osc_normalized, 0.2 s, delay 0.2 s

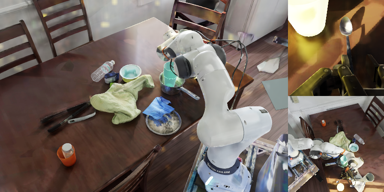R 238 -594 33, -73 11 -67, 13 99 2, 31. Camera 63 586 1060, 29 -63 -72, -90 -43 1

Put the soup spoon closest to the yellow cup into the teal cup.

[-0.003, 0.003, -0.040, 0.000, 0.000, 0.000, 0.29]
